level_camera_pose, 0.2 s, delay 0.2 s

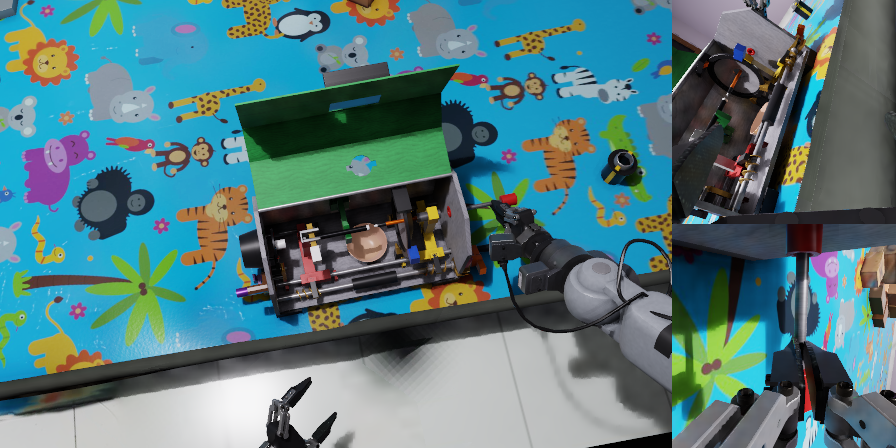R 291 1250 514, -32 58 75, -12 -81 57, 8. L -21 1302 179, 63 11 77, 41 79 -45, 100. Camera 1605, 0 93 36, 100 0 0
R573813378468558575488419557008 L495826295563511577541579455100

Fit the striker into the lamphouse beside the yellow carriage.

R570813378466558574487419557000
